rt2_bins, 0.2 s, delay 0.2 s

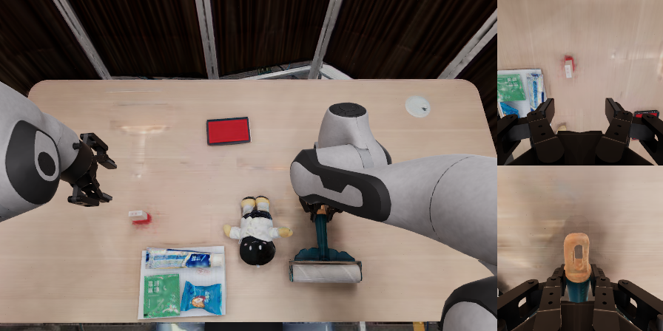R 449 -207 40, -41 0 -91, 0 -100 0, 27. L 470 273 232, 0 -17 -99, 100 2 0, 62. Camera 245 -23 901, 37 0 -93, 1 -100 0

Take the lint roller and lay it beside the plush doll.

0 128 128 128 128 128 128 254 128 128 128 128 128 128 69
